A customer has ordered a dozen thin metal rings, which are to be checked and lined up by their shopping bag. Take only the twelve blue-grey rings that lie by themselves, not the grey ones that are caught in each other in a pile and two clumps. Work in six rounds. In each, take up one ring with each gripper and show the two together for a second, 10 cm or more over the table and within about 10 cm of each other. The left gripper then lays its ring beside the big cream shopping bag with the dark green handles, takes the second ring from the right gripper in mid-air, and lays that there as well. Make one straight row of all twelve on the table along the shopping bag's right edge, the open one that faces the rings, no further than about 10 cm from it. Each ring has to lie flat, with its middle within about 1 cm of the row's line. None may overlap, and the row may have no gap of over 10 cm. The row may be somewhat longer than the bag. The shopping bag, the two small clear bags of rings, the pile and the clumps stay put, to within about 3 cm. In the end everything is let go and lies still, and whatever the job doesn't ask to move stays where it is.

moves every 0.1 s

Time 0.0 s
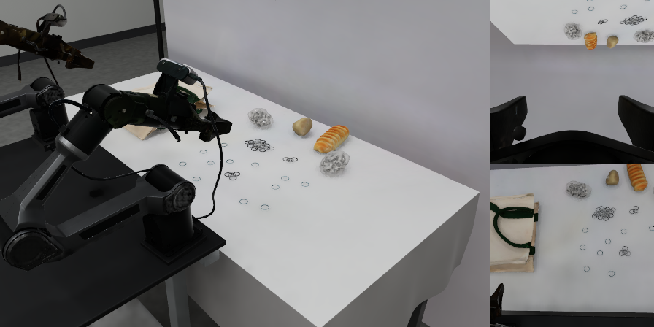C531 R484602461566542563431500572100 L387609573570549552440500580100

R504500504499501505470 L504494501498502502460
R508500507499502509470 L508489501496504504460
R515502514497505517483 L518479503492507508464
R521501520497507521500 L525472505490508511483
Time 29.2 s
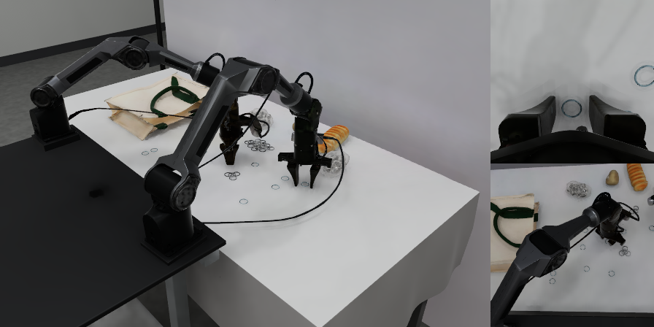C531 R541681520505600498405506532036 L489681554501600500500500600037

R501508501500501500489 L495512501500500502489
R501507501500501500489 L495509500500500502489
R501508501500501500493 L495509500500500502494
R502508500 L495510500
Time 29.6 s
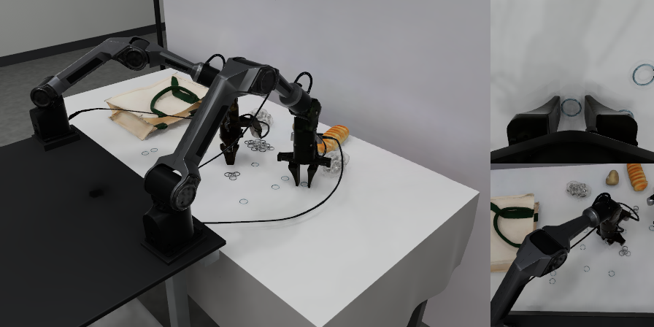C531 R541681521506600498405506532026 L489682554502600500500500600027

R502509499 L495510500
R502509499 L495510501
R502509499500501500494 L496510500500500502494
R502509499500501500494 L496509500500500502494
R502509499 L496509501
R502509499 L496509502
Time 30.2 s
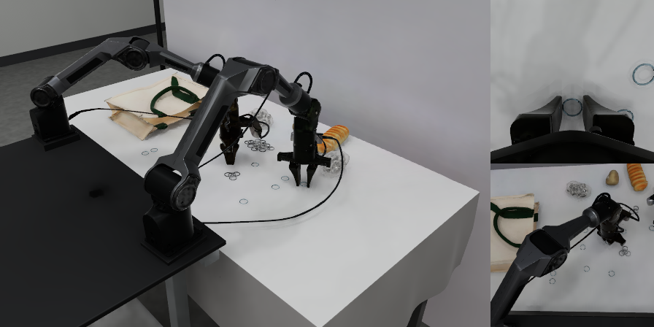C531 R541681521506600498405506532022 L489682554502600499500501600022

R502509499 L496508502
R502508499 L496508501
R502509499500501500493 L496508501500500502494
R502509499500501500493 L497508501500500502494
R502508499500501500493 L496508501500500502494
R502508499 L496508501501501502504
R502508499 L496508501
R502504499 L497503501
R502499499 L496499501
R489485502 L483484504500498502490
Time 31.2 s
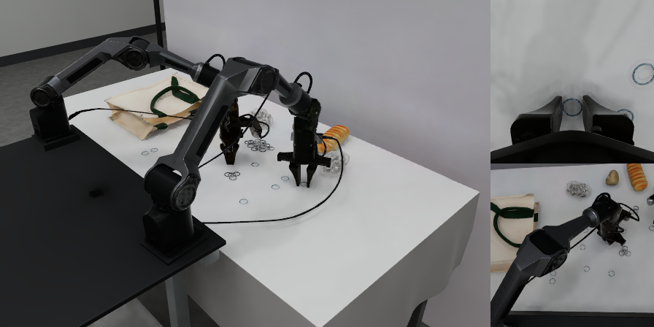C531 R541681521506600498405506532021 L488682554501600499500501600021

R475470504 L470469506500497502490
R448458509502502507490 L448456510500484501504
R426449517506504513490 L437444512501471498500
R414451519509507523490 L434445513501459496500
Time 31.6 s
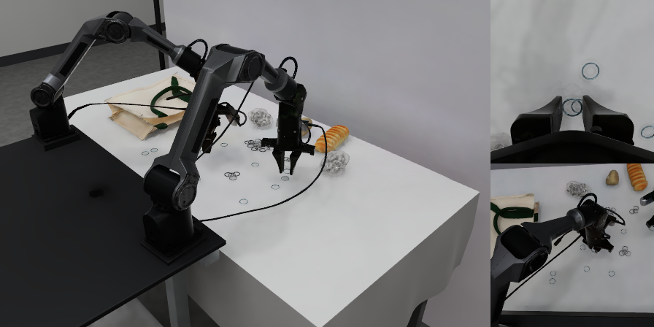C531 R525670524498600501406498534021 L468671556495600499481500598021

R410455519511509529490 L436451514501454496500
R410459519513510534490 L439457514501452497500
R411460518514510536490 L440461513501452497500
R410460520515510537490 L445464511501457497500
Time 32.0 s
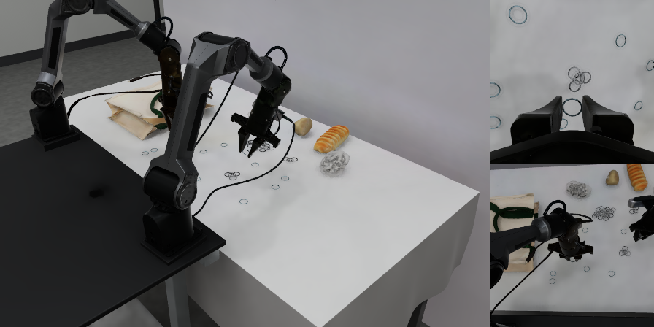C531 R497659529465592516419462544021 L445658560496600499434498575021

R410460521516510538490 L450467510501462497500
R410460522517510538490 L461471509501473498500
R412459522517510538490 L467475508501481498500
R416460523517509535490 L480480505501490499500
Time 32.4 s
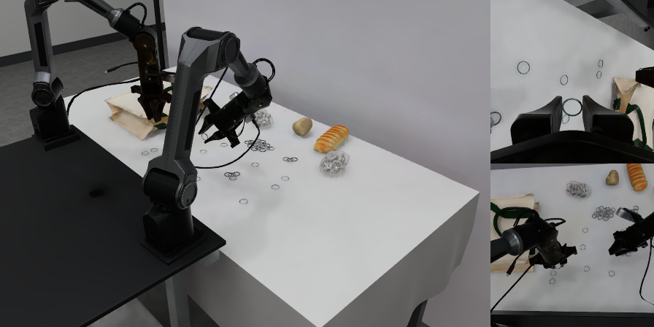C531 R469650535435568535449427546021 L432650562499600500415500553021

R420461524516509532490 L488483503501495500500
R431465524514507526490 L494487502
R440469523513506521490 L497490502
R454477521510503514490 L499492502
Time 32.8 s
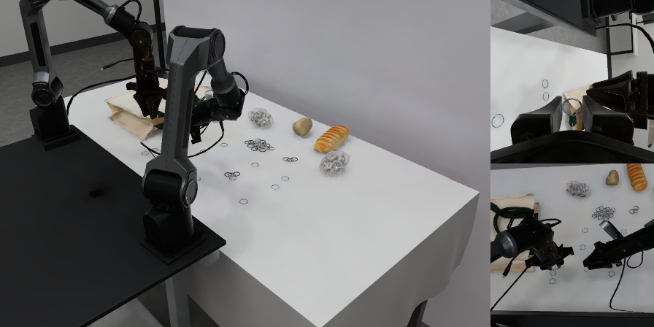C531 R446643542424544547474412541021 L430648562499600500414499551021

R464486519507502508490 L499492502
R478494514504500504490 L499492502
R489498510503500502490 L499492502
R497497507504500501505 L500494502
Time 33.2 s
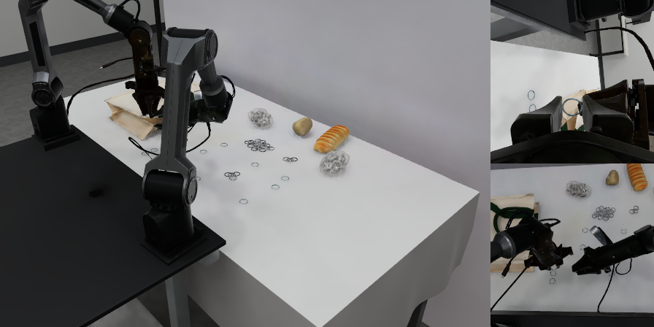C531 R439644545423541548478411540021 L429647562498600500414498550021

R499494506504500501500 L501496501
R498491506504500501500 L502497500500500499490
R498491505504500501500 L502498500500500499504
R499490505504500501500
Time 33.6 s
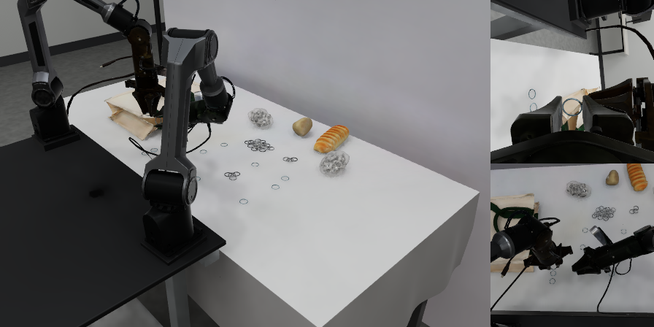C531 R439644545423541549478411540021 L430646563499600500413499550021

R499490505504500501500
R498491504504499501500
R498493502503499501500 L500500500500500500490
R498494501 L500500500500500500504
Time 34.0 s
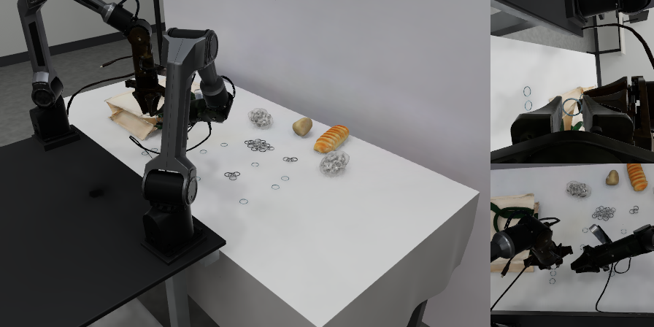C531 R439643546423539550479410538021 L430646563499600500413499550021

R498496500
R499497500
hold
L500500500500500500490
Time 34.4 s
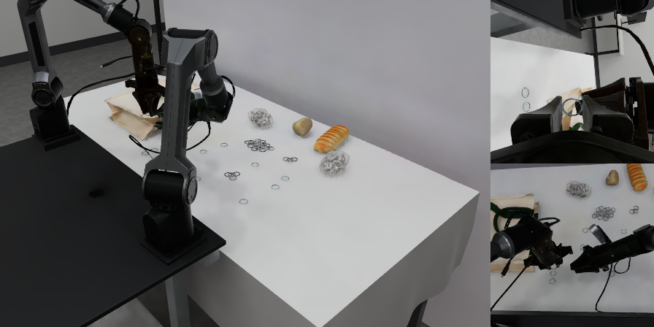C531 R439643546422538550479410537021 L430646563499600500413499550021

L500500500500500500504
hold
hold
L500500500500500500490
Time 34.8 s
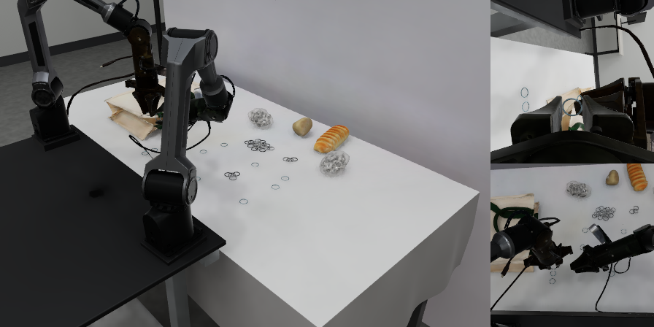C531 R439642546422538550479409537021 L430646563499600500413499550021

hold
L506512514501501500504
L511524527
L514542535503503502500
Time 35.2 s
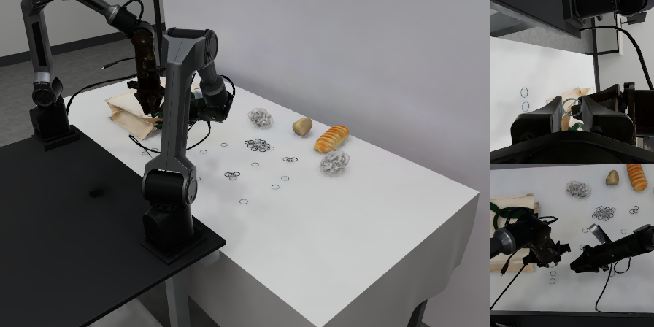C531 R439642546422538550479409537021 L431650568497600501413497549021

L516554536504504503500
L513558527504504503500
L511557519504504502500
L507550509502504501500
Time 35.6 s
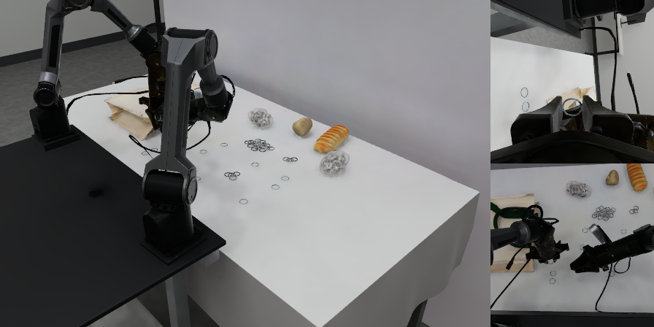C531 R439642546422538550479409537021 L434668576493600505415491552021

L504544503
L501535499
L499528498
L497518498
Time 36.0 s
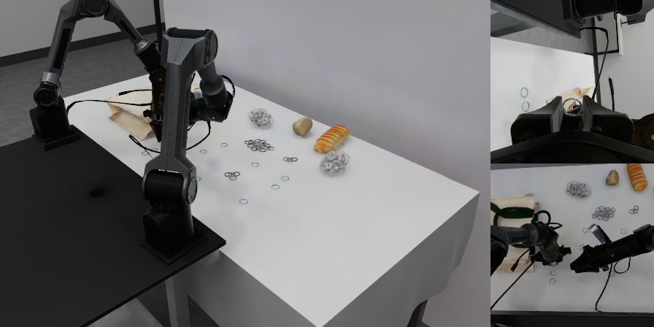C531 R439642546422538550479409537021 L435678577494600506416492553021

L497511498
L496507498
L496506498
L496506498
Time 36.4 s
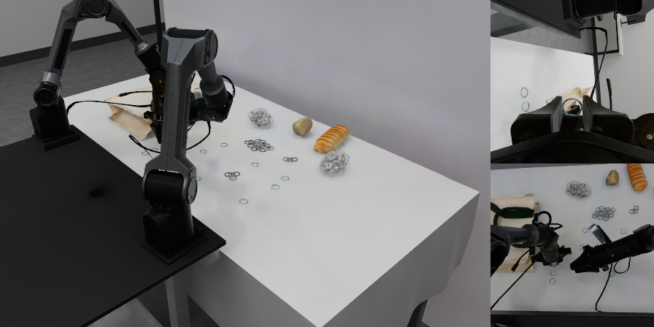C531 R439642546422538550479409537021 L435679577494600506416492553021

L495506498
L496505498
L498503499
hold
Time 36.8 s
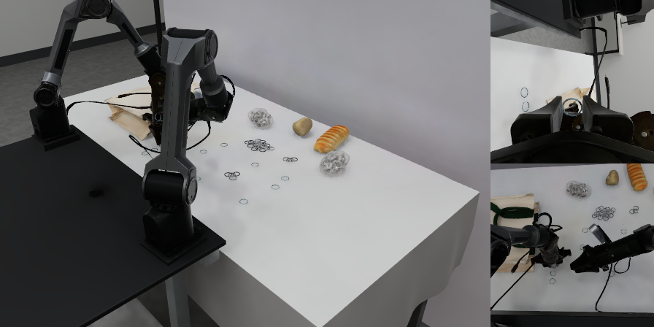C531 R439642546422538550479409537021 L434680577493600505416491553021

hold
hold
hold
L500500500501500500514
L500500500501500500511
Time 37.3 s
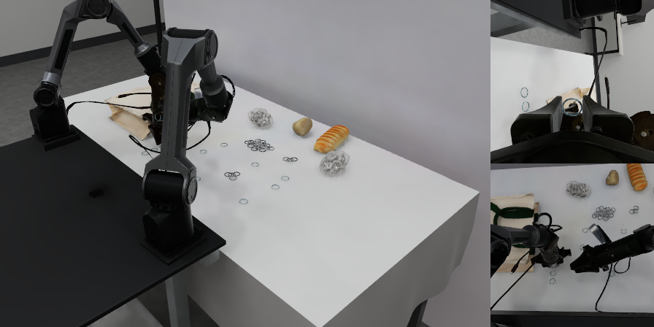C531 R439642546422538550479409537021 L434680577493600506416491553030

L500498499500500500505
L500495499
L499484498497497500500
L499473497494494499500
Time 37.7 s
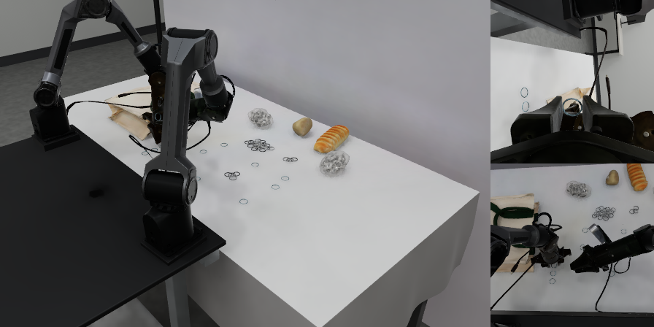C531 R439642546422538550479409537021 L434679576494600505415492552032

L499463493485485498514
L498459490477477497514
L498459485471470497507
L498460481468468496500
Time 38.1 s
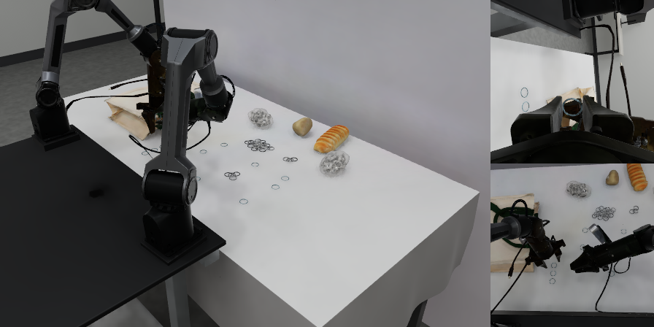C531 R439642546422538550479409537021 L433667574498598480404504527046

L499462478466467495500
L499464477466466495500
L498466475465467495500
L497467474465466495500
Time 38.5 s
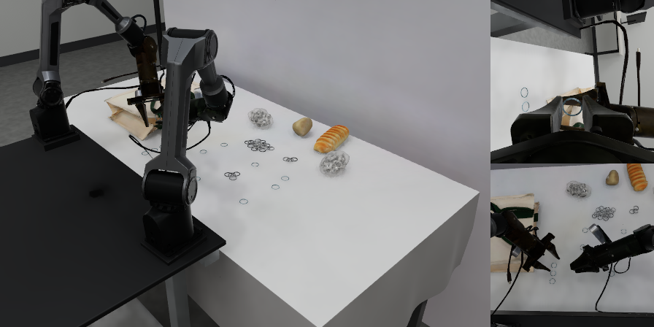C531 R439642546422538550479409537021 L432659568514587453401510489046

L498466474465466494500
L500466474466466494500
L503465473467467493500
L506465473468467493500
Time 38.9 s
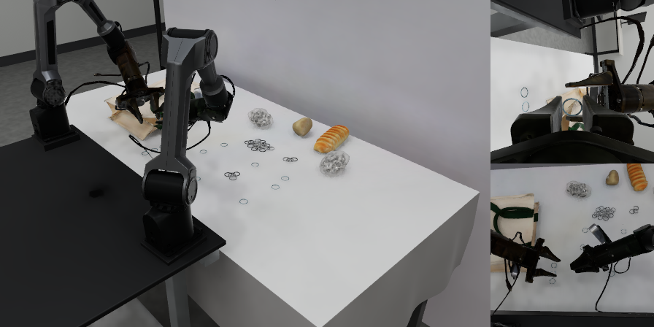C531 R439642546422538550479409537021 L430649558544562435417499444046

L511468473470470493500
L516470474473472493500
L522478477480479494500
L526485479486484494500
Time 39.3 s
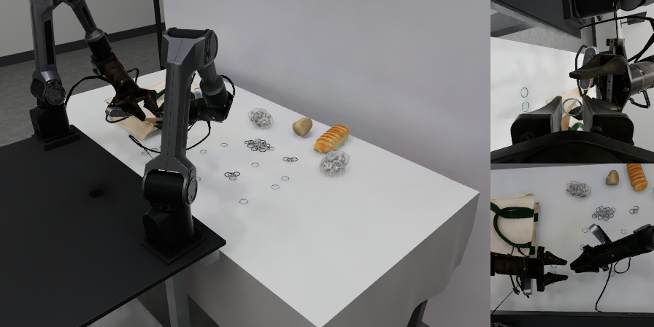C531 R439642546422538550479409537021 L435643549565543437437483424046

L522491487492491495500
L515497493495495496500
L509497498497498497500
L505496498498499497500
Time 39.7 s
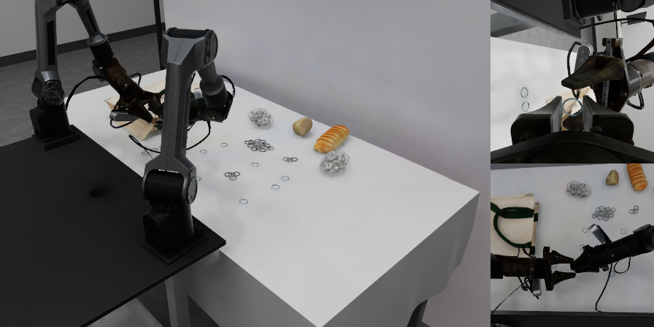C531 R439642546422538550479409537021 L439643547569539439441481421046

L503495498499500497500
L503494498499500497500
L502495498499500497500
L502495499498500497500
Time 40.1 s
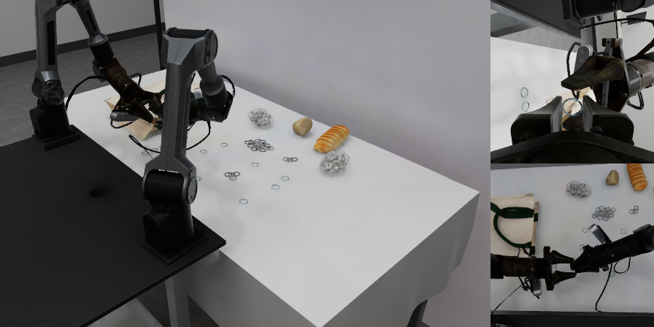C531 R439642546422538550479409537021 L439643547569539439441482421046

L502495499
L501496499
L501498500
hold
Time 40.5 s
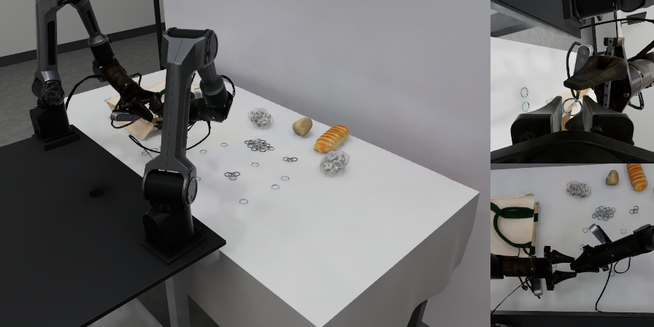C531 R439642546422538550479409537021 L440642546570536439441482422046

hold
hold
L500500501500500500469
L500500501500500500469
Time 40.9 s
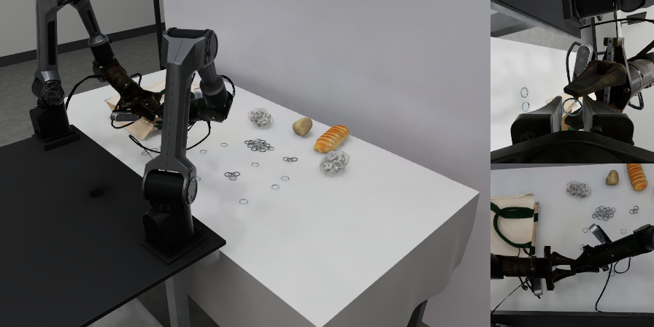C531 R439642546422538550479409537021 L440642546570536439441482422027

L500500500500500500484
L500500500500500500494
L500500500500500500494
L500500500500500500494
L500500500500500500504
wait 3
R500501500500500500515
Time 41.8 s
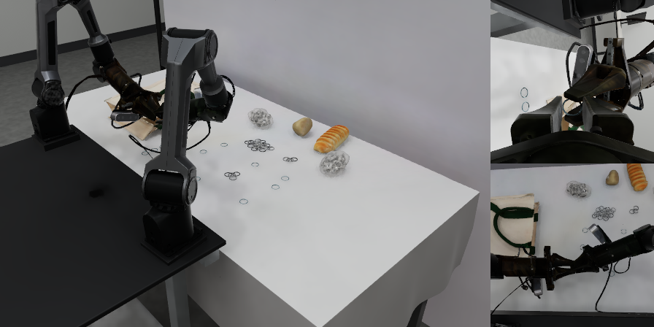C531 R439642546422538550479409537024 L440642546570536439441482421022

R500500500500500500515
R500500500500500500510
hold
hold
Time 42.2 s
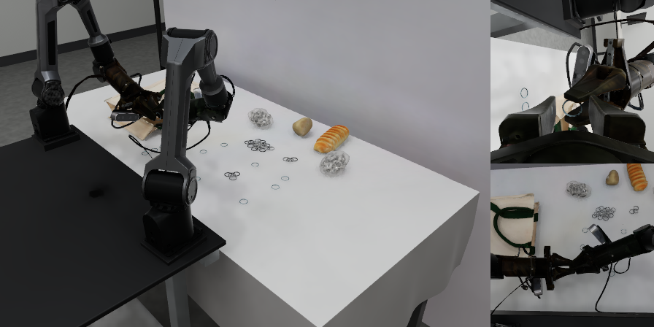C531 R439642546422538550479409537035 L440642546570536439441481421022

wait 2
R524496487 L493500515504504501490
R548490475500501499500 L487501530508508501490
R573495469496499490500 L491508537518518502504
R584504468491496481500 L497514534525527503500
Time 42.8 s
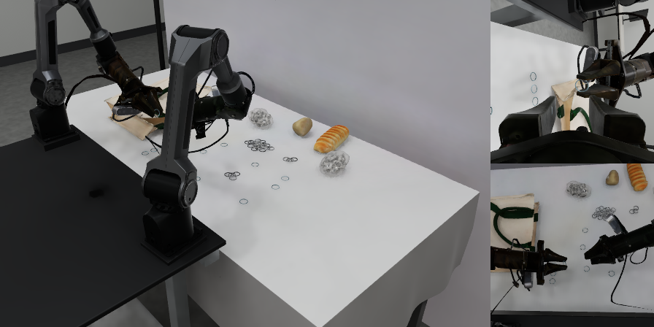C531 R455639541425543550474411537035 L437643555562543435431490428022

R586516473487490471500 L502520530531532504490
R585524478484487465500 L502525528534533505490
R582530481482486461500 L502527527535534505504
R580537482480487459500 L503526527536534505500
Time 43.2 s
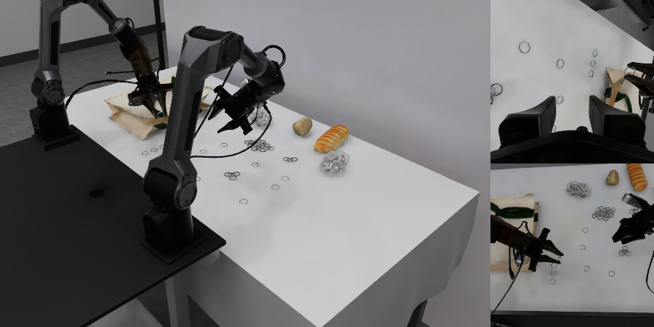C531 R483644535443575532437434541035 L438650563534568435409508460022

R581541483480488458500 L504525528536534505490
R584542485481489457500 L505524530537534504490
R583543488483489458500 L507524531537534503504
R581543489484489460500 L509524532537534502500
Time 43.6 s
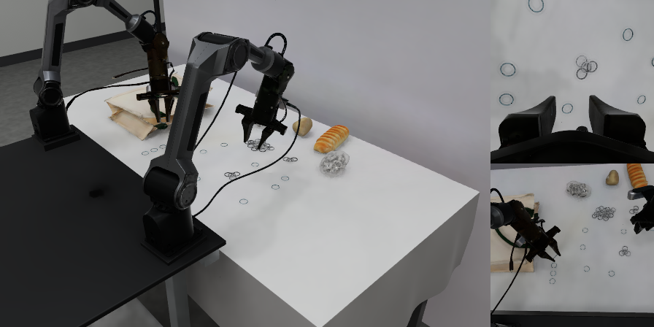C531 R509656530480598508410479539035 L438658571506590458400509505022

R571540492488492469500 L510524532536533501490
R562537494492494477500 L512524532535533500490
R545534497496497487500 L513525530532530499504
R535533498499499493500 L514525527529528499500
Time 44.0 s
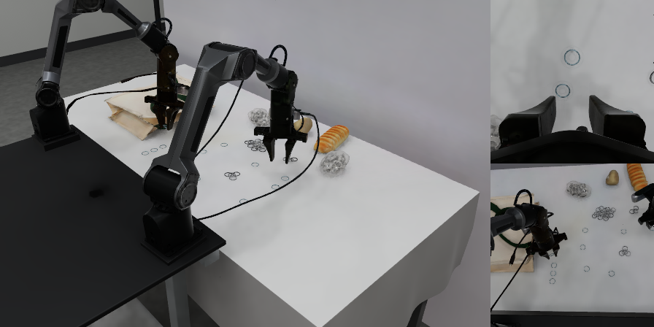C531 R525668528502600497405503532035 L438667579491599492410495543022

R519530499500500496500 L514529520520518497490
R508529500 L511534514511510497490
R503520501 L509531507505503496504
R502514499 L508525502503501496500
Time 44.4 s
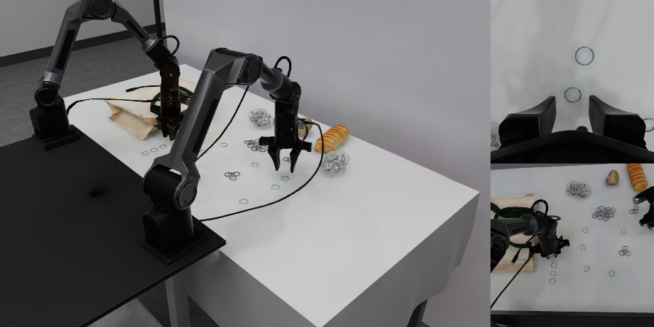C531 R528674528505600498406505533035 L439678583490599505416489552022

R502509498 L508513501502501496490
R502507498 L509505501502501496490
R501508498 L509500501501501496504
R501508498 L508499501501501496500
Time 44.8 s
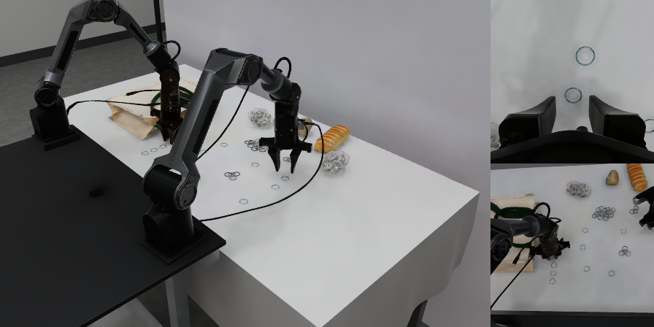C531 R529675528505600498406505533035 L439680583490599505416489552022

R501506498 L508499502501501496490
R501504498 L508499502501501496490
L506499501501501497504
L504499501
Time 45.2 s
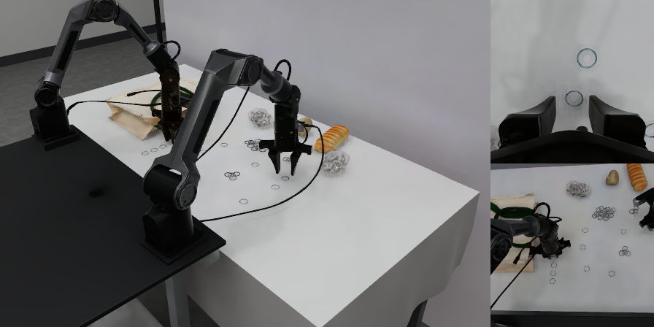C531 R529676528505600498406506532035 L440680583493600506416491553022

L502499500501500499490
hold
L501499500500500500504
hold
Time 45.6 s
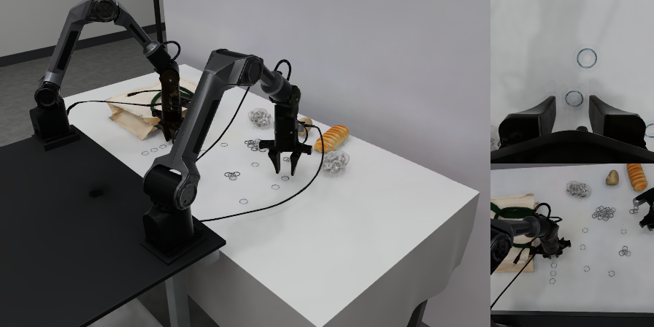C531 R529676528505600498406506532035 L440680583493600506416491553022

L500499500500500500490
L501499501500500500514
L501500501500500500511
L501497500500500500505
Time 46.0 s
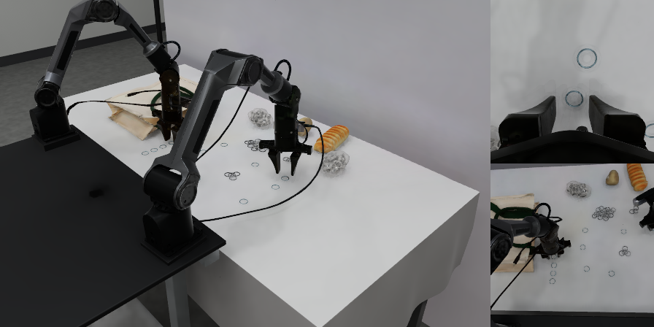C531 R529676528505600498406506532035 L440680583493600506416491553032

L501494500
L511481500500500499505
L520468498500499499506
L546463495498499498500
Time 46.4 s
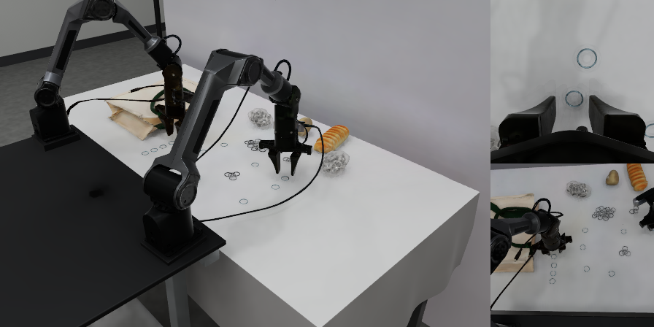C531 R529676528505600498406506532035 L446674584495600507415492552037

L568464491497499498500
L577477488496498497500
L573491487495498498500
L558503488494498499500
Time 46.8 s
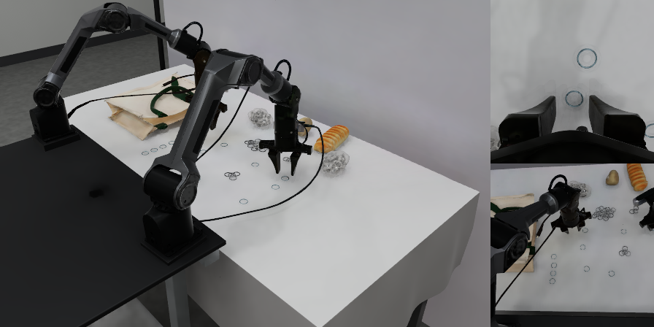C531 R529676528505600498406506532035 L472667582501600505414499551037

L547508490495498500500
L532513492496499501500
L522516493497499501500
L507520495
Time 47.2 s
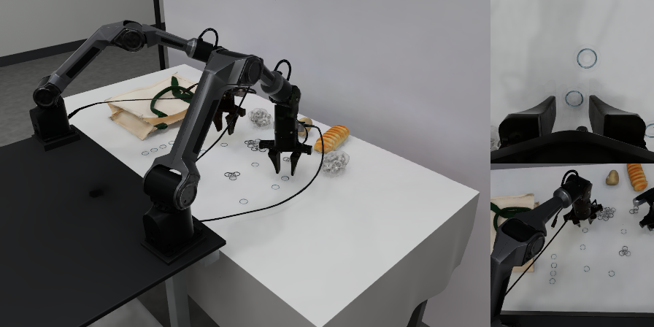C531 R529676528505600498406506532035 L484670580502600502414501551037

L497522497
L496515498
L498510498
L499505499
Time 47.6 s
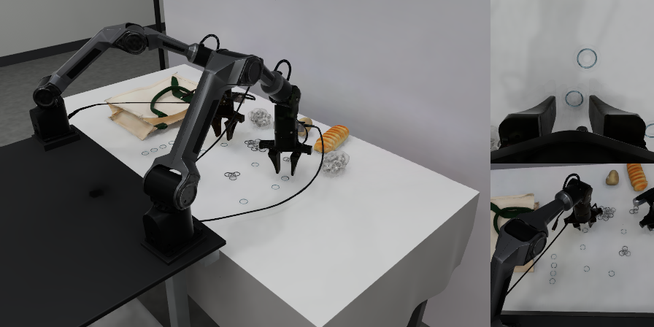C531 R529676528505600498406506532035 L483675580500600501414500551037

L500504499
L499503499
L500503499
L499503499
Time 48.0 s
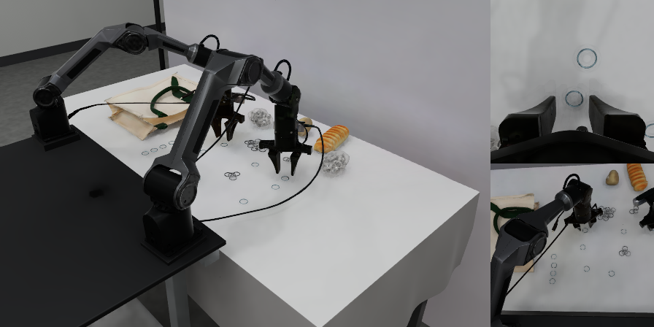C531 R529676528505600498406506532035 L483675579501600500414500550037

L499502500
hold
hold
hold
R499508500 L499511500
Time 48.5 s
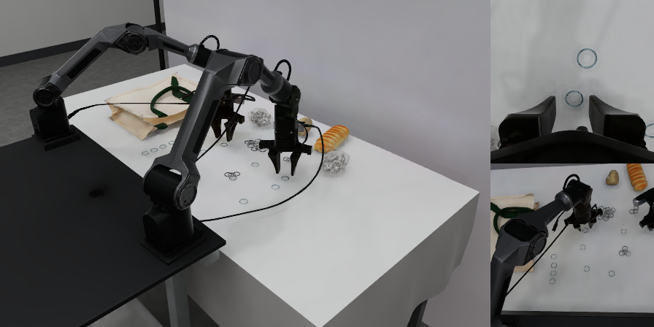C531 R529676528505600498406506532035 L482676579501600500414500550037

R498516499 L498520500
R499519499 L498522500
R500518500 L499519500
R501512501 L500513500
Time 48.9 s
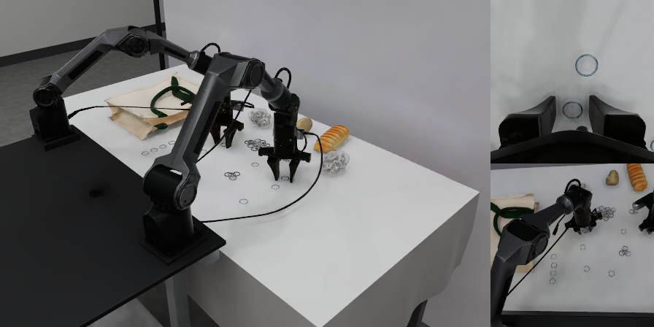C531 R528681527505600497406506532035 L482682579500600500414500550037

R501508502 L501510501
R501507502501500500489 L500508500500500501489
R501506502501500500489 L499507500500500501489
R501507501500500500493 L498508500500500501494
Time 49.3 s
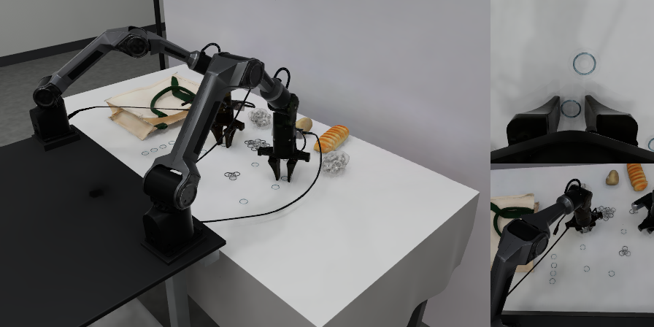C531 R528681528505600498405506532026 L483682579502600500413502550027

R502508500 L497509500
R502508500 L497509500
R502508500 L497509500
R502508500500500500494 L497509501501500502494
R502508500500500500494 L497509500501500502494
R502508500 L496509500
